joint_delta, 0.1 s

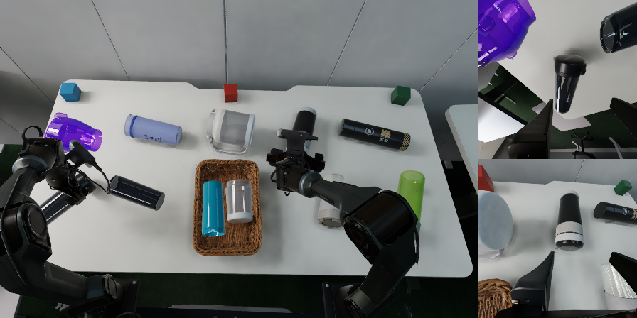R joints 36 110 -58 -69 41 97, 399 -197 109, 59 -30 -75, -24 -95 19, 98. L joints 21 98 -58 19 52 48, 273 471 126, -5 26 -96, -65 -74 -16, 98. Camera 5 1 923, 42 -2 -91, 1 -100 2

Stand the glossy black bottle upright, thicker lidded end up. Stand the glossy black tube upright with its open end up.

R503533462498527504500 L502534473518518505500
